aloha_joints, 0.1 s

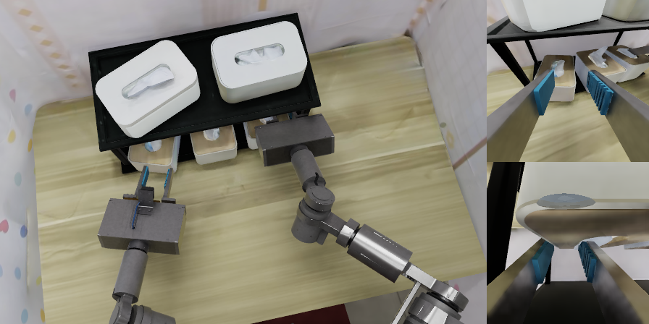R joints 126 -112 54 36 -47 -44 71, 591 -145 92, 83 -3 -56, 5 100 1, 31. L joints -76 -96 130 -102 42 34 -32, 491 144 144, 86 -31 -41, -34 -94 0, 41. Camera 210 37 1063, 27 -7 -96, -25 -97 0
[-1.330, -1.677, 2.271, -1.783, 0.738, 0.594, -0.557, 0.56, 2.207, -1.963, 0.947, 0.630, -0.824, -0.773, 1.240, 0.42]

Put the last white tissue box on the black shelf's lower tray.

[-1.330, -1.677, 2.271, -1.783, 0.738, 0.594, -0.557, 0.55, 2.212, -1.954, 0.908, 0.629, -0.800, -0.781, 1.259, 0.56]
